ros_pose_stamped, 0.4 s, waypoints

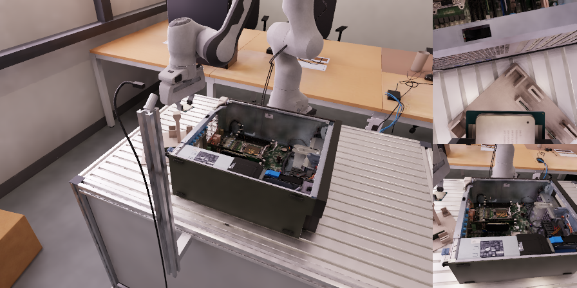R 482 -65 208, 2 1 -100, 96 27 3, 38. Camera 958 737 702, -49 -64 -59, -79 61 0
pose: {position: {x: 0.4817, y: -0.0651, z: 0.2079}, orientation: {x: 0.603, y: 0.798, z: 0.010, w: 0.007}}
gripper: {position: 0.0377}

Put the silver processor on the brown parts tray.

pose: {position: {x: 0.5587, y: -0.1391, z: 0.1806}, orientation: {x: 0.337, y: 0.941, z: 0.000, w: 0.000}}
gripper: {position: 0.0334}
